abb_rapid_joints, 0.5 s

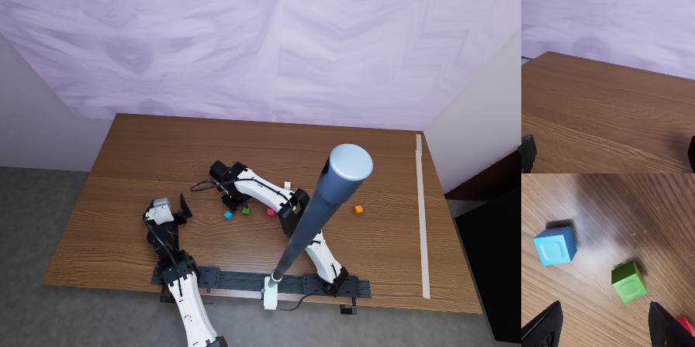R joints 52 130 110 -68 0 5, 270 107 88, 2 2 -100, 74 -67 0, 51. L joints 30 4 4 -8 14 -1, 223 336 206, 95 28 -11, 29 -95 7, 96. Camera -100 18 1009, 49 1 -87, 5 -100 2
T_ROB_R: MoveAbsJ [52.4,130.0,109.6,-68.3,-0.1,5.0], vmax, fine, tool0;
T_ROB_R: g_MoveTo 51.0;
T_ROB_L: MoveAbsJ [29.6,3.9,4.1,-7.5,13.6,-1.4], vmax, fine, tool0;
T_ROB_L: g_MoveTo 96.2;

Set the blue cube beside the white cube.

T_ROB_R: MoveAbsJ [55.7,134.7,114.7,-71.2,-0.2,2.3], vmax, fine, tool0;
T_ROB_R: g_MoveTo 51.8;
